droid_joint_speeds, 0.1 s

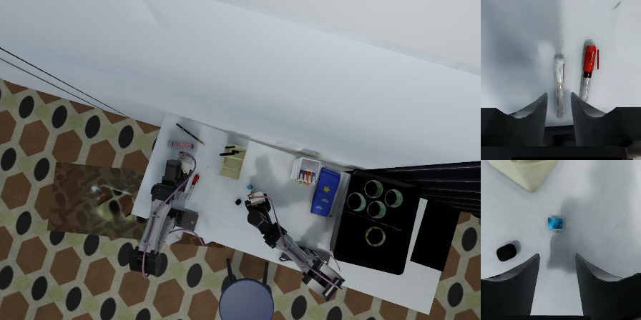R joints 66 85 33 8 23 19, 187 -15 51, 62 46 -63, 61 -79 1, 46. L joints 4 56 36 -51 3 9, 171 319 77, 33 -3 -94, -10 -99 -1, 30. Camera 251 63 1471, 6 2 -100, 28 -96 -1

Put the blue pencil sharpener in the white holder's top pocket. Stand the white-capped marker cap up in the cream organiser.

[-0.02, 0.07, 0.08, 0.01, -0.02, 0.00, 0.47, 0.00, 0.00, 0.00, 0.00, 0.00, 0.00, 0.65]
